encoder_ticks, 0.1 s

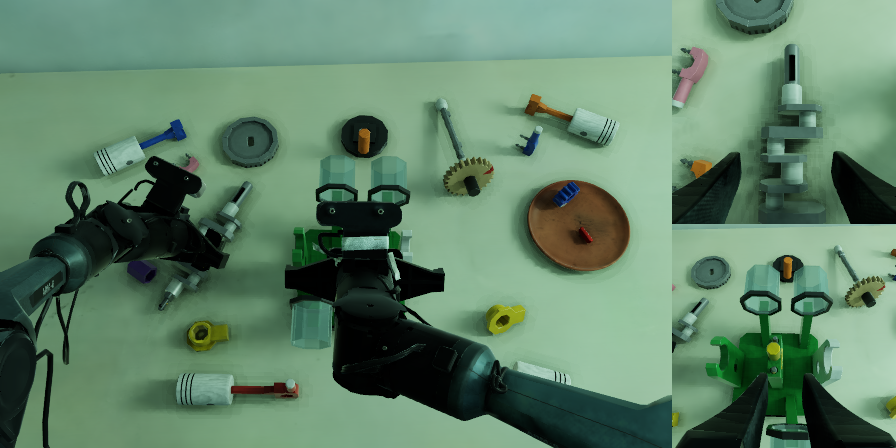R joints 63 101 -73 -45 56 88, 301 -16 192, 66 -2 -75, -4 -100 -1, 27. L joints -6 109 -54 -41 17 60, 401 213 53, 43 -25 -87, -49 -87 0, 71. Camera 18 12 855, 44 0 -90, -2 -100 -1
2764,3200,1218,1534,2685,3044,27,1984,3290,1429,1583,2247,2731,71

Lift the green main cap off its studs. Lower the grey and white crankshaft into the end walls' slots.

2767,3218,1213,1501,2684,3073,26,1976,3288,1431,1583,2248,2730,70
